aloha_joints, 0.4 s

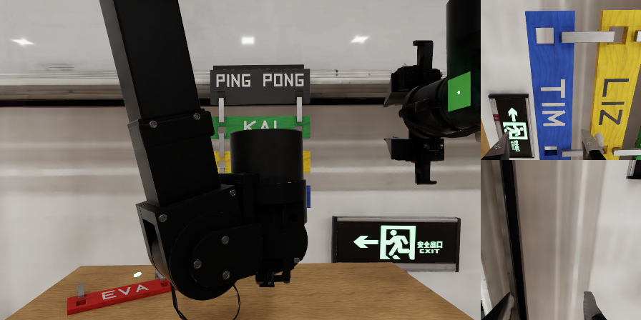R joints 17 91 25 66 18 90, 411 -229 161, 100 -1 -3, -3 0 -100, 47. L joints -55 140 64 78 -55 -88, 396 -37 43, 100 -1 -2, 2 -2 100, 47. Camera -34 -12 114, 100 1 -2, 1 -100 -1
[-0.967, 2.452, 1.109, 1.364, -0.965, -1.531, 0.54, 0.295, 1.582, 0.434, 1.157, 0.311, 1.575, 0.54]

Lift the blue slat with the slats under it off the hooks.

[-0.912, 2.480, 1.196, 1.312, -0.905, -1.531, 0.54, 0.295, 1.580, 0.435, 1.157, 0.313, 1.575, 0.53]
